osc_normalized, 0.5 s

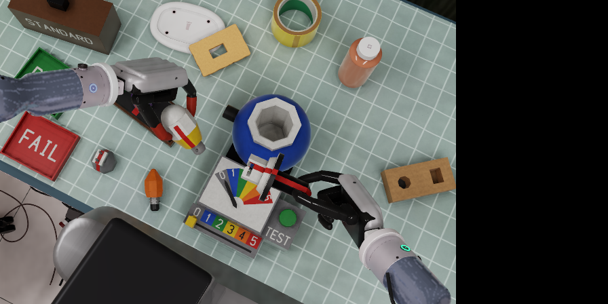R 395 -66 295, -4 100 1, 70 3 -71, 25, tips -13 73 144, -28 112 142, -27 76 81, -46 83 80, -63 89 75. L 409 149 245, -32 -77 -56, 94 -18 -29, 45, tips 13 61 145, 28 122 143, 26 80 79, 43 81 74, 61 89 69. Camera 230 -36 1109, 19 10 -98, 47 -88 0

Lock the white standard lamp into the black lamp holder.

[0.000, 0.000, 0.000, 0.000, 0.000, 0.000, 1.00, 0.000, 0.000, 0.000, 0.000, 0.000, 0.000, 0.000, 0.000, 0.000, 0.000, 0.000, 0.000, 0.000, 0.000, 0.000, -0.064, -0.120, 0.125, -0.287, 0.319, 0.345, 1.00, 0.000, 0.000, 0.000, 0.000, 0.000, 0.000, 0.000, 0.000, 0.000, 0.000, 0.000, 0.000, 0.000, 0.000, 0.000]
